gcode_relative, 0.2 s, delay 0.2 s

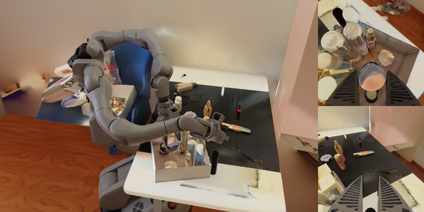R 625 -359 209, 54 54 -64, 70 -71 0, 41. L 379 -279 133, 16 -28 -95, -89 -46 -1, 81. Camera 123 -1543 1248, 12 82 -56, 99 -14 0

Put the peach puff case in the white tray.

T1 G91 G1 X0.0 Y0.0 Z0.0 A0.0 B0.0 C0.0 S42.0
T2 G91 G1 X-0.8 Y0.6 Z-18.2 A0.0 B0.2 C0.1 S73.5
